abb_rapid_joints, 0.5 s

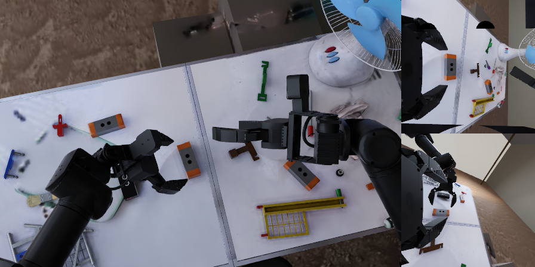R joints 1 -34 -7 -117 -105 61 -26, 449 -133 205, 51 68 -53, 18 -69 -70, 107. L joints -45 27 -65 -72 15 18 -50, 455 -31 28, 1 -68 -73, -100 -1 0, 107. Camera 150 21 1112, 32 -11 -94, -33 -94 0
T_ROB_R: MoveAbsJ [0.6,-33.7,-6.9,-116.7,-104.5,60.5,-25.8], vmax, fine, tool0;
T_ROB_R: g_MoveTo 107.4;
T_ROB_L: MoveAbsJ [-45.2,27.3,-65.2,-72.4,15.3,18.2,-50.3], vmax, fine, tool0;
T_ROB_L: g_MoveTo 107.4;

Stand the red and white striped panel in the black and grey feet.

T_ROB_R: g_MoveTo 107.1;
T_ROB_L: MoveAbsJ [-45.8,37.3,-63.0,-90.5,19.3,38.3,-49.0], vmax, fine, tool0;
T_ROB_L: g_MoveTo 32.1;
